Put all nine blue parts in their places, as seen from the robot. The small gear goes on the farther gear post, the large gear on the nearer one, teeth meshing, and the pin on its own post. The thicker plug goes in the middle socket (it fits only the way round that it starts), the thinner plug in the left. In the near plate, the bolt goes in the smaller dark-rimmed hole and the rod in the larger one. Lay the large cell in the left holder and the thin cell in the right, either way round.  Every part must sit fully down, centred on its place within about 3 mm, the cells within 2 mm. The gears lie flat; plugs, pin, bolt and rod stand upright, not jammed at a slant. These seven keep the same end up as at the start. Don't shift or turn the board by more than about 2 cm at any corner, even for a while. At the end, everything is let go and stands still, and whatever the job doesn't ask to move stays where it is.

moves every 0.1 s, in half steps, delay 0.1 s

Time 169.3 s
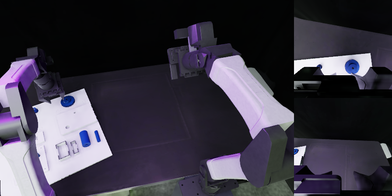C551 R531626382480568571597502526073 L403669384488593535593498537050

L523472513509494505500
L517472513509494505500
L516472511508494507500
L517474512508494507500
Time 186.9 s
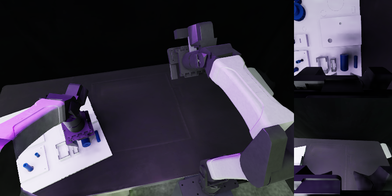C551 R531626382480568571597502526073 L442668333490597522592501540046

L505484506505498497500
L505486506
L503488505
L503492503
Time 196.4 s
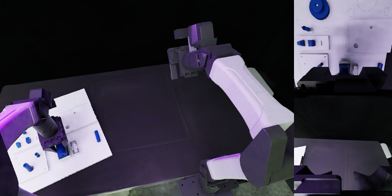C551 R531626382480568571597502526073 L420671328491598516588500547029

L501496504
hold
hold
hold
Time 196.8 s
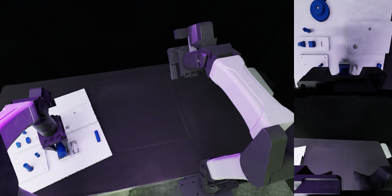C551 R531626382480568571597502526073 L420671329491598516588500547029

L500504500
L499506502
L499510502
L499512502504500501490
L499512502508500502490
L499514502510500503490
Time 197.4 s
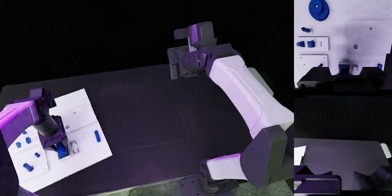C551 R531626382480568571597502526073 L420672329492598516588500547029

L499512502510500503514
L499506502508500502514
L499500502508500502511
L500500500506500502500
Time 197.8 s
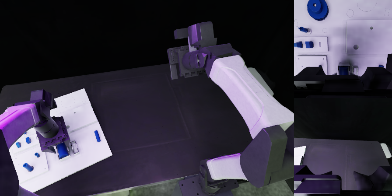C551 R531626382480568571597502526073 L420673329491598518589499546041

L502500494
L502500492
L500500492
L499478504504500501500
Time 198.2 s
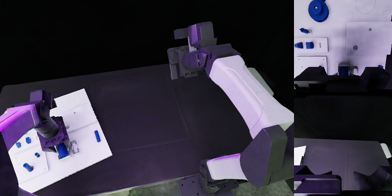C551 R531626382480568571597502526073 L420673329491598520589499546041

L495456515508500502500
L498436506504500501500
L499422496498500499500
L523428494
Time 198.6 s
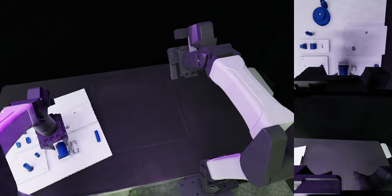C551 R531626382480568571597502526073 L420666331490597524589498546041

L546442493492502500500
L571470499492504500495
L584488504494502500495
L561496504
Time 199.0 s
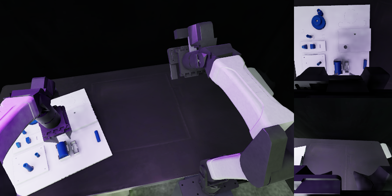C551 R531626382480568571597502526073 L430660332493597524591497541032

L557494513497494503500
L561494520499494504495
L554496522499496504500
L556512521
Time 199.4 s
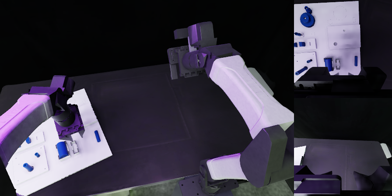C551 R531626382480568571597502526073 L441659334494597525592496539030

L544522520498494506500
L539528522498494506500
L536524526503494505500
L528524525503494503500
